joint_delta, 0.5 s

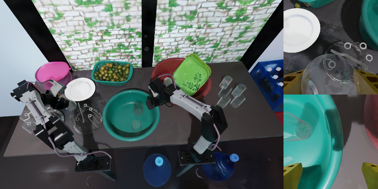R joints 37 93 78 -53 5 13, 309 -96 166, 35 16 -92, 39 -92 -1, 83. L joints 40 98 103 -89 37 76, 308 441 266, 46 -39 -80, -62 -79 3, 61. Camera -197 4 995, 57 -1 -82, -6 -100 -3

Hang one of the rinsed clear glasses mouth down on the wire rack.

R582598588534521528501 L505501509496508517459
